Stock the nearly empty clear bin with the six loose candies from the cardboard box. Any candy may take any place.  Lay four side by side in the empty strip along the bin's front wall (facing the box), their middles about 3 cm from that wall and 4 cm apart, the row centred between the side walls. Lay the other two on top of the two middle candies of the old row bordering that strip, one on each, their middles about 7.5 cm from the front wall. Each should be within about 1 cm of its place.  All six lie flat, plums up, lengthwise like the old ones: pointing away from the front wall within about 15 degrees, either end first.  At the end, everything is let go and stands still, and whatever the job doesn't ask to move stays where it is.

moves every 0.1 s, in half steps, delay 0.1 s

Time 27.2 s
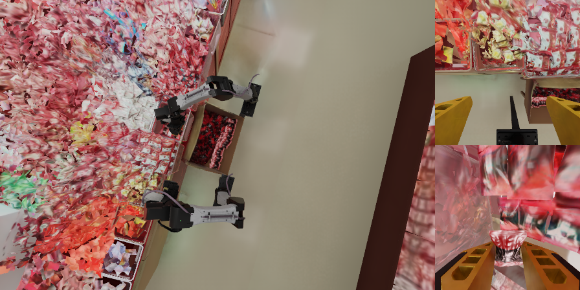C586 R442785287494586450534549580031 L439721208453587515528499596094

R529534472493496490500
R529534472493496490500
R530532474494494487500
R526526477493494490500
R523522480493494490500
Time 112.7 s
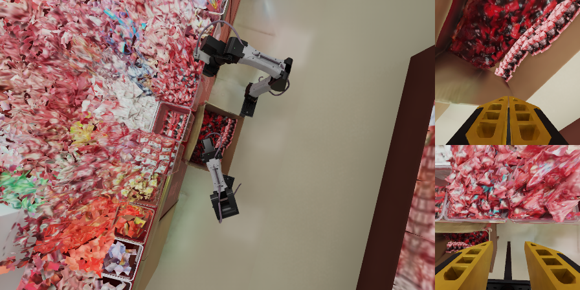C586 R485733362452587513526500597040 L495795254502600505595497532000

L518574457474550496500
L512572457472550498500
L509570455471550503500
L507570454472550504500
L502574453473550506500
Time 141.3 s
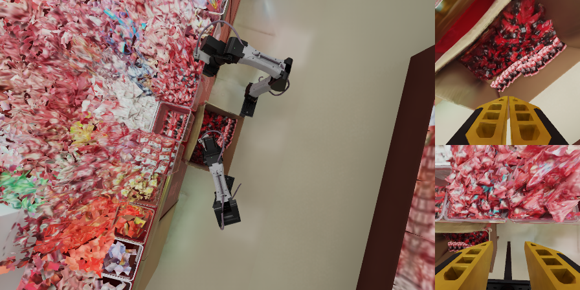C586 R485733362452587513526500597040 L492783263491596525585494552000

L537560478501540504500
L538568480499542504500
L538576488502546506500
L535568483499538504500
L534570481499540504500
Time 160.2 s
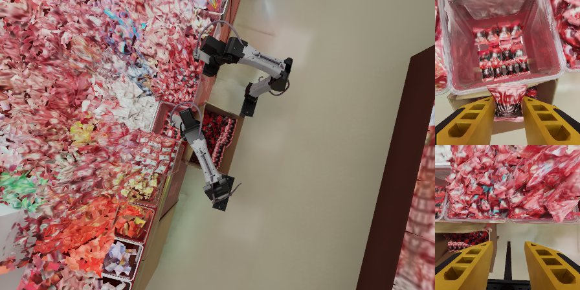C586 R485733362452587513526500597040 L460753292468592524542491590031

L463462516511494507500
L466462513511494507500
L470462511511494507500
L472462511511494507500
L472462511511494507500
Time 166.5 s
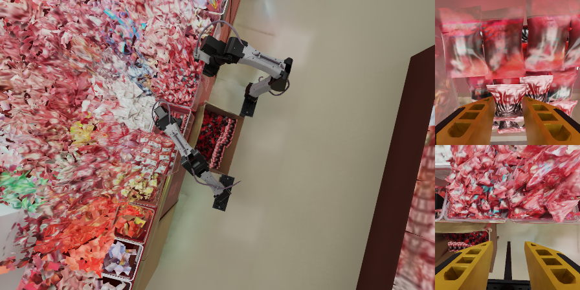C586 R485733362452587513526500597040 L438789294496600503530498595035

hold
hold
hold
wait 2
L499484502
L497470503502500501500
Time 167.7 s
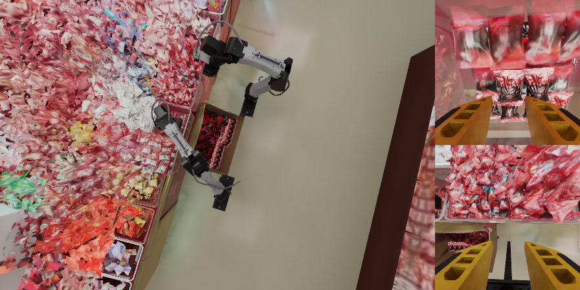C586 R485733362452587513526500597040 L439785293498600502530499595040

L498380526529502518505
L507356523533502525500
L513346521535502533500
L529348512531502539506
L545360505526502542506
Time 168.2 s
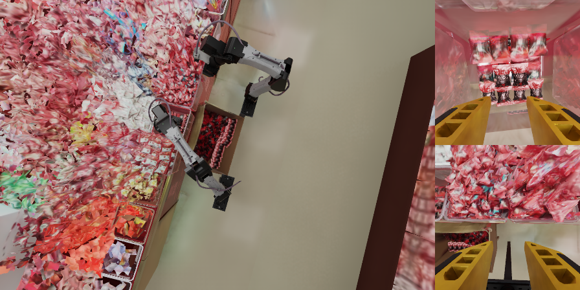C586 R485733362452587513526500597040 L439768296488598516532488594046

L557380495518500545513
L559396486514496544510
L537426484508492533500
L511450488507492523500
L495468491505490515500
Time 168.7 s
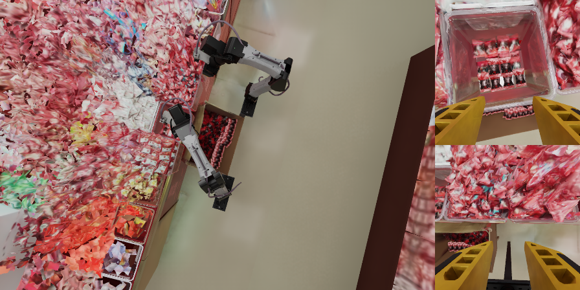C586 R485733362452587513526500597040 L451751296469591526539487591060

L493476492504492511500
L496472493505494509500
L496472495505496509500
L499474496506496506500
L501476498506498505500
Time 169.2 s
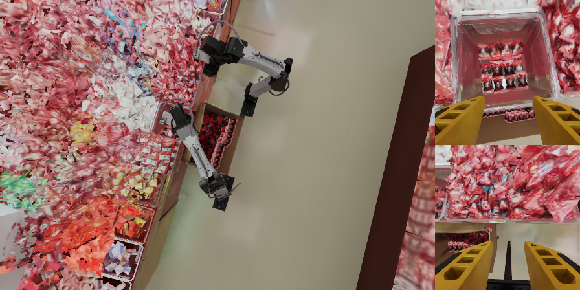C586 R485733362452587513526500597040 L450750295465590525537489592060

L502486501
L503496503
L501502504
hold
hold
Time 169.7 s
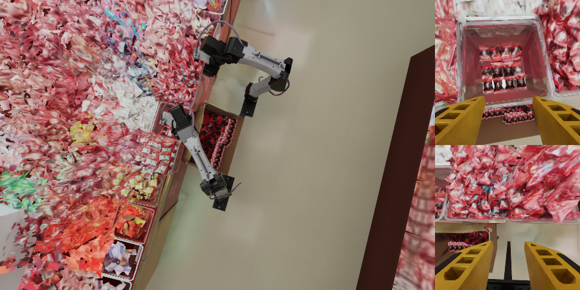C586 R485733362452587513526500597040 L450747295463589526536488593060

hold
hold
hold
hold
hold
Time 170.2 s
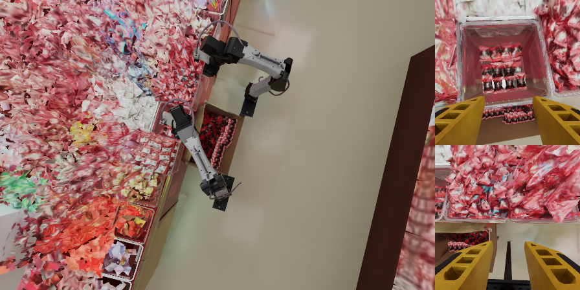C586 R485733362452587513526500597040 L450747295463589526536488593060

hold
hold
hold
hold
hold
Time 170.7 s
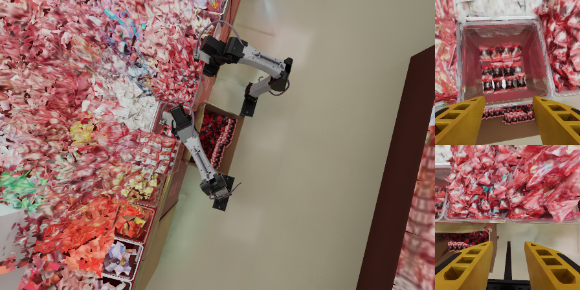C586 R485733362452587513526500597040 L450747295463589526536488593060

done
